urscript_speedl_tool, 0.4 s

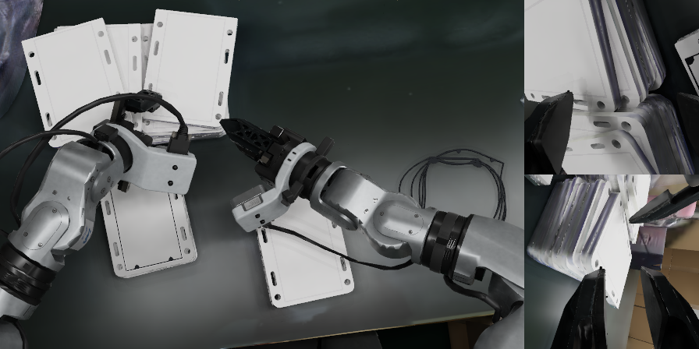R -35 754 173, -77 35 53, -27 -93 23, 24. L -142 787 186, 23 84 49, -31 54 -78, 75. Camera 869, 0 99 16, 100 0 0

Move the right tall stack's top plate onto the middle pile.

speedl(in_tool([-0.001, -0.001, -0.001, 0.00, 0.00, 0.00]), a=5) # right
rq_move(178) # right
speedl(in_tool([0.001, 0.000, 0.001, 0.01, -0.01, 0.00]), a=5) # left
rq_move(16) # left
